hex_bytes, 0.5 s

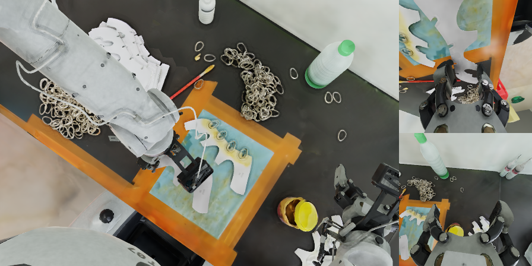R 327 716 20, 38 57 72, 88 0 -47, 120. L -87 854 75, 2 99 -17, -70 -10 -71, 49. Camera 927, 0 99 15, 100 0 0

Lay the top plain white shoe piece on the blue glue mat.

8008008008008008000009B088F95F7FE81E76DF24
